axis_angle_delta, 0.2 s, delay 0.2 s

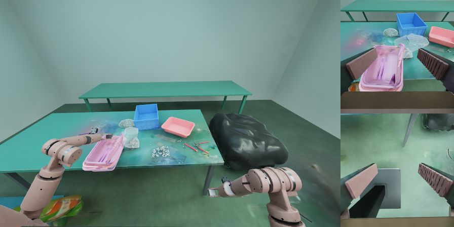R 324 -230 148, 30 0 -95, 0 -100 0, 81. L 603 427 287, 82 0 -58, 0 -100 0, 81. Base. Camera 51 0 786, 85 2 -53, 1 -100 -2

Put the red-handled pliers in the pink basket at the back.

right position: 0.0 0.0 0.0
left position: 0.0 0.0 0.0
base: 2.0 0.1 0.0
